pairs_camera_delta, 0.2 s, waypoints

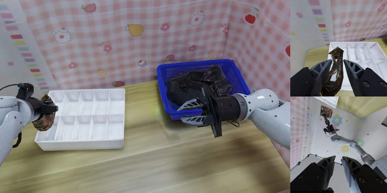R 104 46 609, -95 9 -30, 19 93 -32, 21. L -341 32 769, -3 -8 100, 100 -2 3, 31. Camera 800, 0 -63 -78

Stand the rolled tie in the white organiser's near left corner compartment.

R: position x=+1 y=+0 z=+0 rotation rx=-0.1 ry=-0.1 rz=-0.1 grip=-1 | L: position x=-6 y=+8 z=+7 rotation rx=-0.2 ry=+0.3 rz=-0.4 grip=-6
